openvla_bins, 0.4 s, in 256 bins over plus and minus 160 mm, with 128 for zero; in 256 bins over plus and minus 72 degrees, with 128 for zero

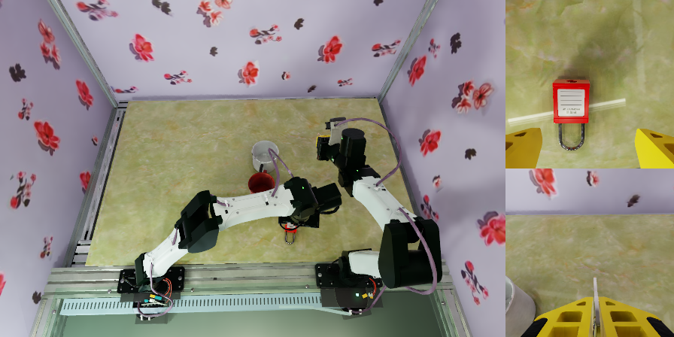R 230 -97 947, -23 -52 82, 97 -12 20, 3. L 142 156 906, 10 33 94, 99 7 -13, 64. Camera 947, 0 -51 -86

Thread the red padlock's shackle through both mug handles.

128 127 128 128 128 128 0 128 127 129 128 128 128 176
